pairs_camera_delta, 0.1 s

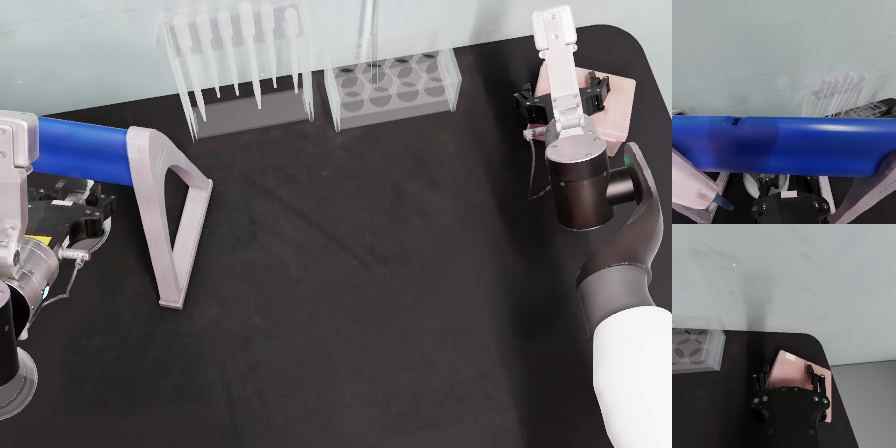R 275 -167 1111, 13 -50 85, 96 -16 -24, 71. L -277 -31 968, 8 -49 87, 99 9 -3, 29. Camera 1002, 0 -41 -91

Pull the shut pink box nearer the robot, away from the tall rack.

R: position x=-2 y=+3 z=+6 rotation rx=-0.2 ry=-0.1 rz=+0.0 | L: position x=+2 y=-5 z=+16 rotation rx=-0.1 ry=+0.0 rz=+0.0 grip=-1
